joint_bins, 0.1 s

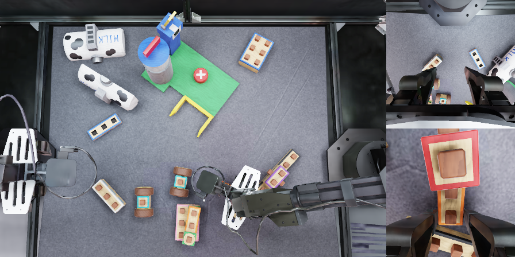R joints 13 11 27 -2 48 37, -79 -128 13, 0 1 -100, 92 -39 -1, 31. L joints -5 -37 36 1 89 -4, -7 304 206, 0 -4 -100, 100 0 0, 53. Camera 2 -9 844, 12 0 -99, 0 -100 0

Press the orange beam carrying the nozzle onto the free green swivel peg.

128 122 125 128 137 128 0 128 128 128 128 128 128 255
